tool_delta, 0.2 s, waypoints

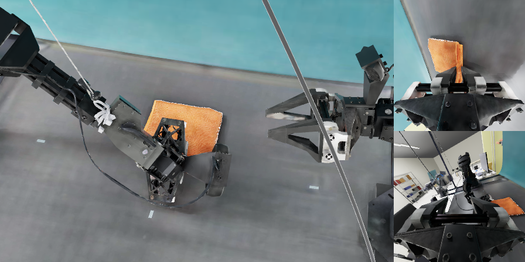R 125 740 696, -100 2 6, 6 36 93, 66. L -43 1010 850, 12 77 63, -16 64 -75, 8. Camera 1027, 0 74 68, 100 0 0

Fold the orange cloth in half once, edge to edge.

R500500500 L499501499500499501492
